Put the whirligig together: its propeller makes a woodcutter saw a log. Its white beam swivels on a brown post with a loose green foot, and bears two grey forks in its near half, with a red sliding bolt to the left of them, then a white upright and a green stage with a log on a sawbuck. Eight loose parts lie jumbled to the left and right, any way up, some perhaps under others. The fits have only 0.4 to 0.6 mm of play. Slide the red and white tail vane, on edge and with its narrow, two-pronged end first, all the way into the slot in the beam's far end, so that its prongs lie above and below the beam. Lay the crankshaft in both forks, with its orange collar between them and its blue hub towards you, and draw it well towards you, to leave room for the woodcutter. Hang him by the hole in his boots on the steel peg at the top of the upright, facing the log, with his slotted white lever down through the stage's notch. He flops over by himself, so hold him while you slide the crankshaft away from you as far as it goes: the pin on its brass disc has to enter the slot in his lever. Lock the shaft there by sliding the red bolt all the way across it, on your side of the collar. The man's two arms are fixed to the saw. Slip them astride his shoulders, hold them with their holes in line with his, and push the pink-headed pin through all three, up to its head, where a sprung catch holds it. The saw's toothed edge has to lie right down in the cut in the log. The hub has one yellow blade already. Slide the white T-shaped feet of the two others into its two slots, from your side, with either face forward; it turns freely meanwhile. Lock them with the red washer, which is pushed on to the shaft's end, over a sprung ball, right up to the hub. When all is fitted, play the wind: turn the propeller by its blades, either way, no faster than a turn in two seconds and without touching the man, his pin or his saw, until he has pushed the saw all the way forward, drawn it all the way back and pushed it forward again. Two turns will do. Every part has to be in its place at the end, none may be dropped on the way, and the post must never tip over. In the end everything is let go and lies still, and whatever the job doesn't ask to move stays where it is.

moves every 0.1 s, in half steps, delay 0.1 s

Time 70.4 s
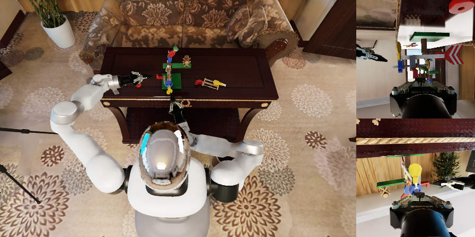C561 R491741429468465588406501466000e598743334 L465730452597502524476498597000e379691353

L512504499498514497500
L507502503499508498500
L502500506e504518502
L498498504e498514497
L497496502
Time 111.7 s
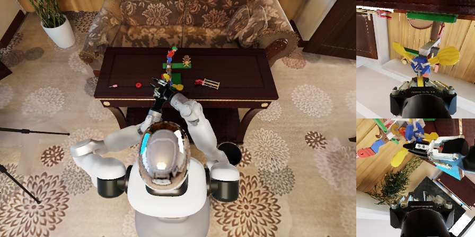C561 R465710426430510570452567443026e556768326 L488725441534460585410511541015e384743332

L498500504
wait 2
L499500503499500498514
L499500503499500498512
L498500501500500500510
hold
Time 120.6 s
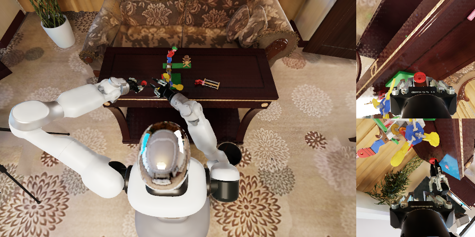C561 R465710426430510570452567443026e556768326 L452740445539562568432469567033e371654330

L545494457533512502490
L546494461534512503490e482532495
L544498462534510503490e488534504
L545494467534508503490
L545494467534508503490
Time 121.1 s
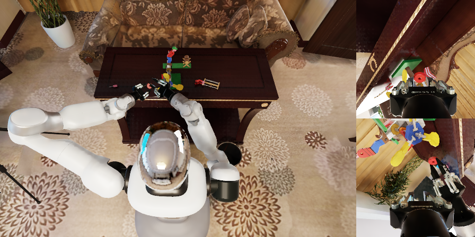C561 R465710426430510570452567443026e556768326 L462736438543538581439446558033e368660329

L546500468534506503490
L546502471533504506490
L547502473535504508490
L547500477535504508490e534538567
L547504480535502508490e540546569
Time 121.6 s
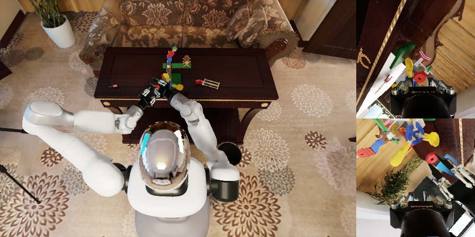C561 R465710426430510570452567443026e556768326 L472734432545512588445426538033e374665341

L544500487535500508490
L544504489533498509490
L538504496529498507490
L532506497521498505490e524558532
L524504503516496506490e509556516
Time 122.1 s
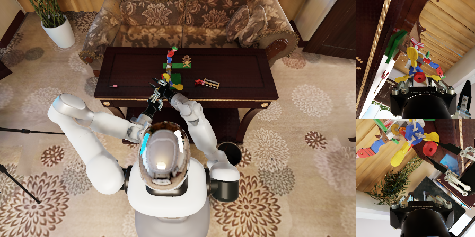C561 R465710426430510570452567443026e556768326 L482734429545489589451414514033e385677357

L515504504512496504490
L515504504512498504490
L515502504512498504490e502542503
L515504504509498503490e496548498
L507506507508498502490
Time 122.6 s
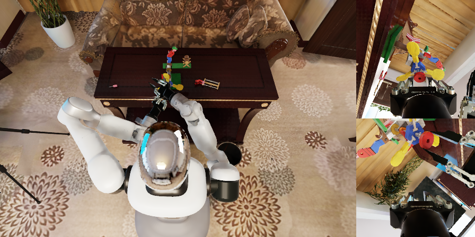C561 R465710426430510570452567443026e556768326 L487735430543481588454411503033e387688361

L509502506508498502490
L507502503
Le495514496
Le490512492
hold
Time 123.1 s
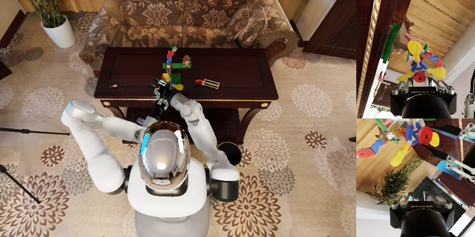C561 R465710426430510570452567443026e556768326 L489735430543478588455411499033e388693361

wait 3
L498500504
L498500508502502499490
L500500510
L500500510e490510492
L501500504e489512491
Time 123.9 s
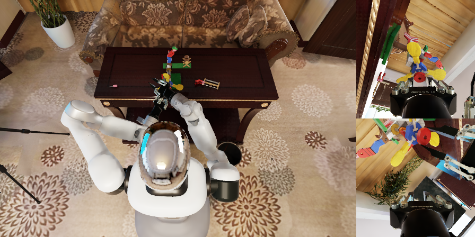C561 R465710426430510570452567443026e556768326 L489735432543477587454411499033e387694360

L498500504
hold
L499500503
L501500502
L502500503
L501500504
L501500504
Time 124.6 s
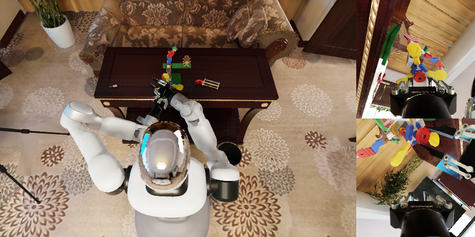C561 R465710426430510570452567443026e556768326 L488735433543477587454411499033e386695360

hold
L501500504
hold
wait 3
L501500504
L500500507
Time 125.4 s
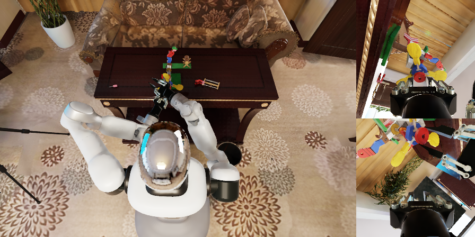C561 R465710426430510570452567443026e556768326 L488735433543477587454411499033e386695360

L500500510500502500490
L499500513
L498500511
L498500508
L500500510
